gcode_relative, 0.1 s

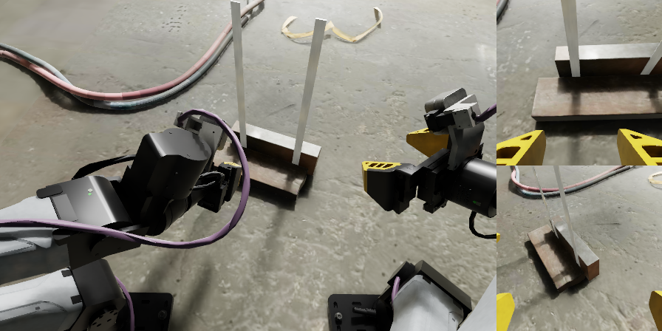R 179 -202 212, 72 55 -42, 57 -82 -8, 93. L 218 58 133, 77 -32 -55, -39 -92 -1, 49. Camera -80 -11 562, 57 3 -82, 1 -100 -2

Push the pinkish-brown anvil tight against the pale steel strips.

M2
